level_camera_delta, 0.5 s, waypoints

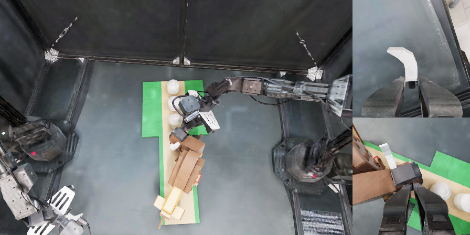R 37 726 315, -58 75 -30, -45 1 89, 0. L -344 822 55, 0 100 2, -52 1 -86, 14. Camera 867, 1 90 44, 100 -1 0

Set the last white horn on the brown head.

R500488509500498502500 L502495494498500499486
